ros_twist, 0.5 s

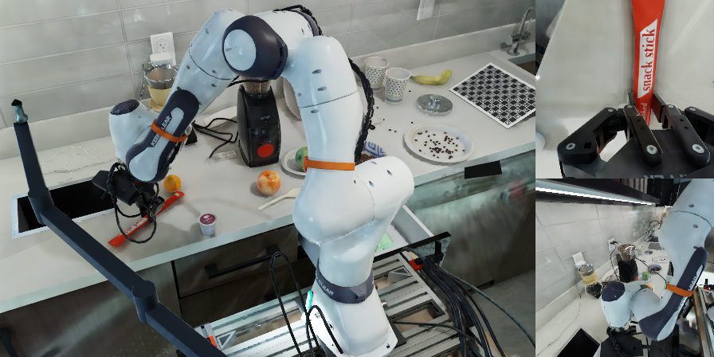R 465 330 20, 0 -1 -100, 87 49 0, 28. Camera -576 432 966, 71 -31 -64, -41 -91 0

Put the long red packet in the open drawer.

twist: {linear: {x: -0.049, y: -0.105, z: 0.147}, angular: {x: 0.01, y: 0.00, z: 0.46}}
gripper: {position: 0.000}
